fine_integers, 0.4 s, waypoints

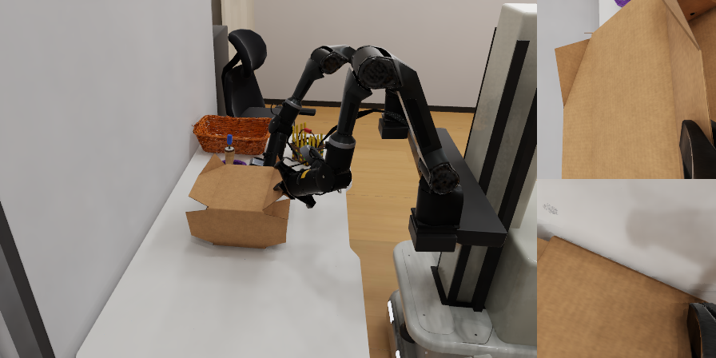R 414 -17 23, 16 61 -78, -91 -20 -35, 0. L 354 187 168, 61 -61 -51, -62 2 -78, 3. Camera 276 1183 758, 9 -87 -49, -99 -11 0
41419,-1728,2270,-20203,14465,3113,0,35364,18699,16847,-14849,21150,-14571,276

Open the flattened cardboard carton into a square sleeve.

40759,-1195,1870,-20274,14322,3408,0,34623,16207,16647,-14945,21409,-14441,0
